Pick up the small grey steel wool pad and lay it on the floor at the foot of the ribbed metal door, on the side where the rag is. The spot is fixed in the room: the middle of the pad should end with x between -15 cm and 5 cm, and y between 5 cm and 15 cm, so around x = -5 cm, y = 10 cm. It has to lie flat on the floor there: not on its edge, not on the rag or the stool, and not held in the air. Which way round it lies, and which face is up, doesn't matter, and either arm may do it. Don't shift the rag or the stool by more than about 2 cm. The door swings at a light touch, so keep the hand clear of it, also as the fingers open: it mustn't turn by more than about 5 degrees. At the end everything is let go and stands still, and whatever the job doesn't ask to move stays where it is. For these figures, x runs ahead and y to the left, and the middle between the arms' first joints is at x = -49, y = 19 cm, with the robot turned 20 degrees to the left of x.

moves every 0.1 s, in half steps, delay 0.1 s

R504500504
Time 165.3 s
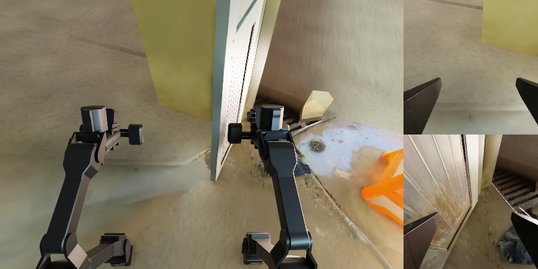C556 R543652361496564577600503503086 L431652359499563578600502499086

R517504519497506500500
R533506537494510500500
R555508556493516498500
R574514571492520499500
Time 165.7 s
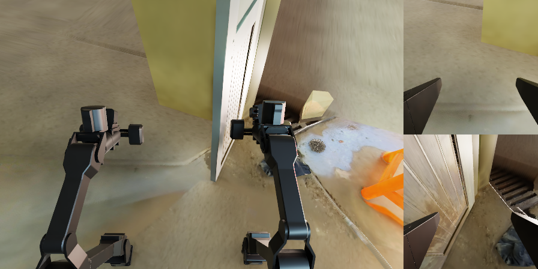C556 R547653366499566575600503499086 L431652359499563578600502499086

R592526579489524499500
R611538583487528501500
R631550584486530502500
R647566578484530503500
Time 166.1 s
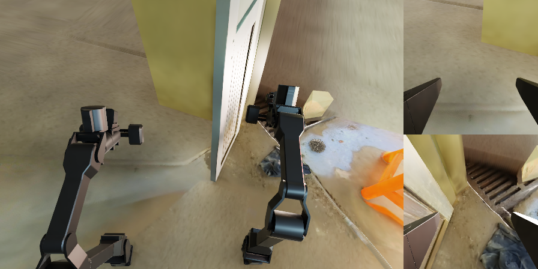C556 R567660381511572568598502482086 L431652359499563578600502499086

R659580568484532503500
R668594554484532503500
R669602537486530505500
R666608519486530505500
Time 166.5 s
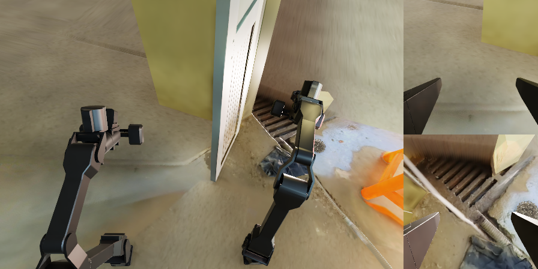C556 R599678394522580556592502461086 L431652359499563578600502499086

R657610502488528505500
R642606489488526505500
R623596479491522505500
R599580476493518504500
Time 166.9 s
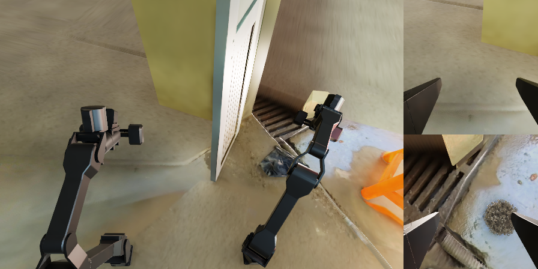C556 R629701393529586543583501444086 L431652359499563578600502499086

R571562477496512504500
R542534487499508501500
R516514494
hold
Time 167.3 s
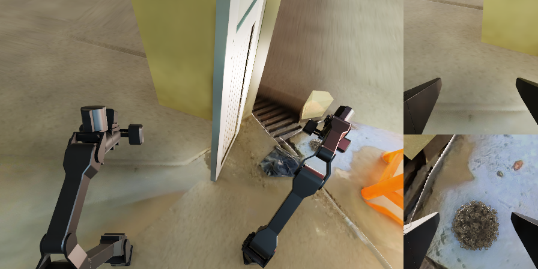C556 R641712388530588538578501437086 L431652359499563578600502499086

hold
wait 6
R498508491499500501500
R494516484496500501500
R495518483
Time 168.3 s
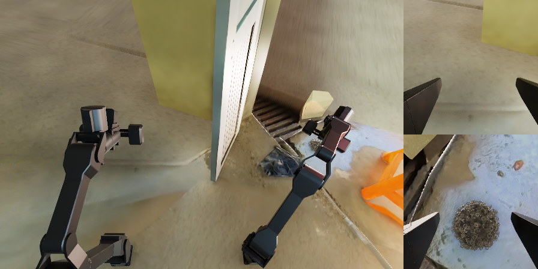C556 R640713388530588538578501437086 L431652359499563578600502499086

R499522490
R500526497
R499532499
R499532499
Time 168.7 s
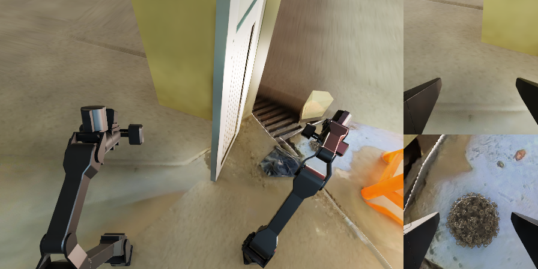C556 R640717386530588537578500437086 L431652359499563578600502499086

R500524500
R500516500
R501512499
R500506500
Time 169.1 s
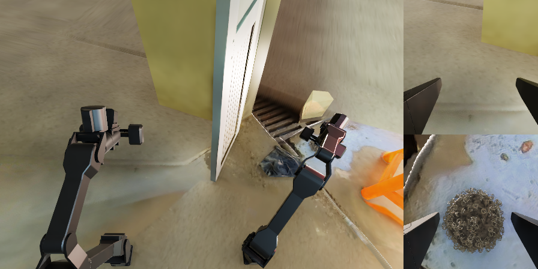C556 R640721386530588537578500437086 L431652359499563578600502499086

R500506500
R500502500499500501460
R500502500499500501460
R500500500500500500463
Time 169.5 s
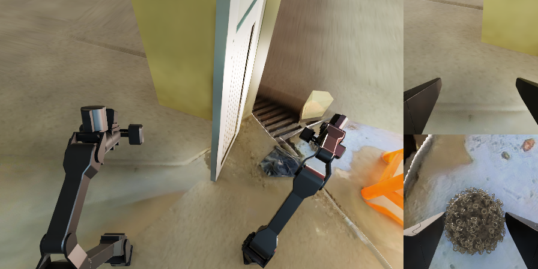C556 R640722386529588536578500437062 L431652359499563578600502499086

R500500500500500500481
R499500501500500500483
R500498500500500500483
R499502499500500500483
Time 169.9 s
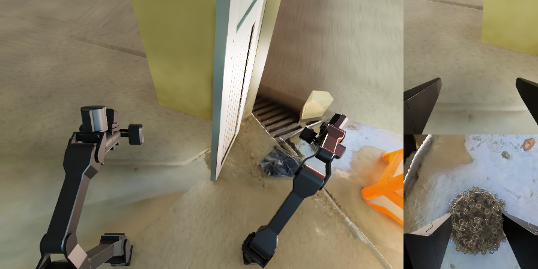C556 R640722386529588536578500437052 L431652359499563578600502499086

R499490499
R499478499
R503468500
R501468501
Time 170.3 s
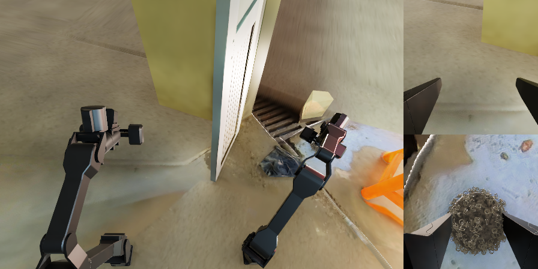C556 R640720386529589536578500437052 L431652359499563578600502499086

R501468501
R503466500
R501466501
R500468500
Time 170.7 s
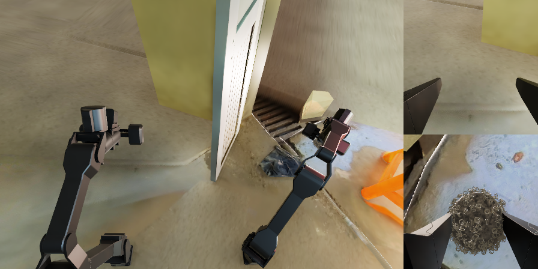C556 R640714386529589536578500437052 L431652359499563578600502499086

R499480501
R500492500
hold
hold
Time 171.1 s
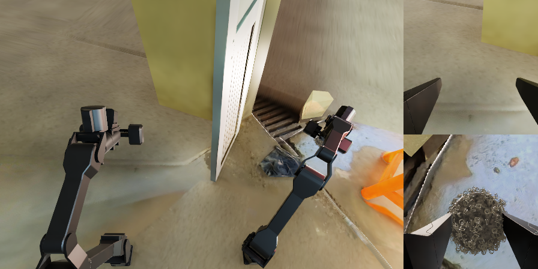C556 R640710386529588536578500437052 L431652359499563578600502499086

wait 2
R493498504500496500490
R476496506499488501490
R447496512499478501490
R418494516496468501490
R393492518496458501490
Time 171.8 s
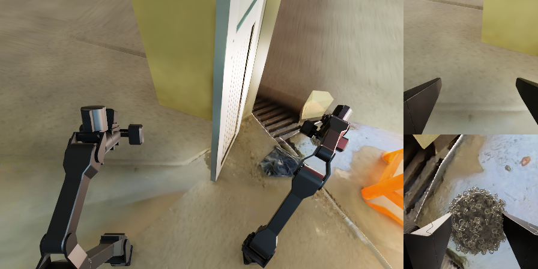C556 R633710387525589538584500445052 L431652359499563578600502499086

R373494511496450501490
R357494501499444501490
R346498492499440501490
R338498480499436501490
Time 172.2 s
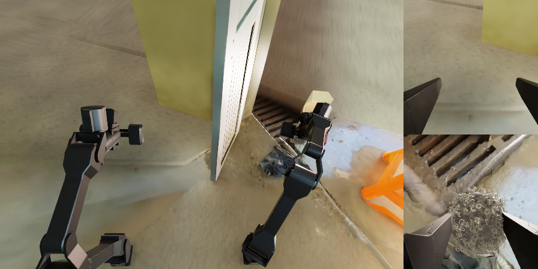C556 R607708389509590543598501478052 L431652359499563578600502499086

R339500466499436501490
R344504454501436501490
R353506443504440502490
R366508437504444502490
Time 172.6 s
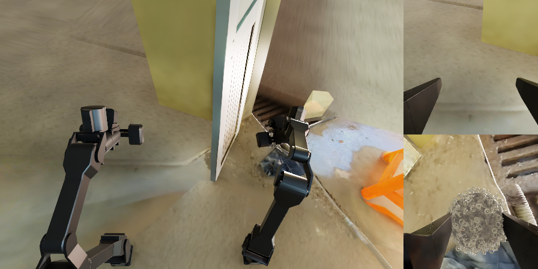C556 R575708382488590542597503522052 L431652359499563578600502499086

R379512433503448503490
R399512437504454502490
R418510444504462502490
R444506458504474502490
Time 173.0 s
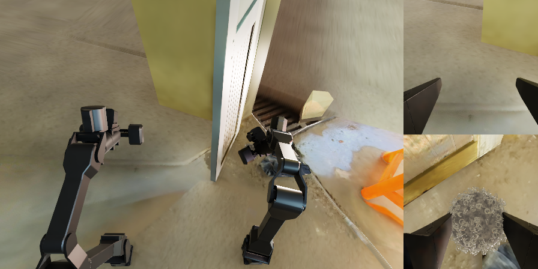C556 R553709369472588538584503554052 L431652359499563578600502499086

R469504474503484500490
R488502489501494501490
hold
hold
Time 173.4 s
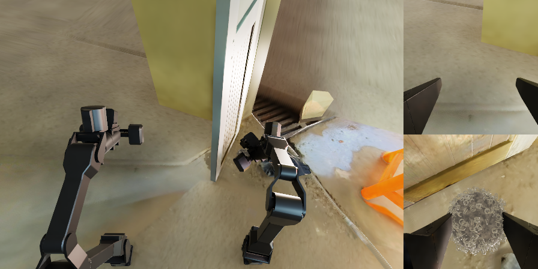C556 R547710364467587537578503562052 L431652359499563578600502499086

hold
hold
R499508501
R500516500
R500522500
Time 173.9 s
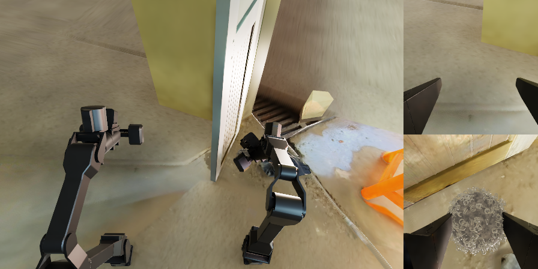C556 R547710364467587537578503562052 L431652359499563578600502499086

R499520499
R497518500
R500516500
R500516500499500499490
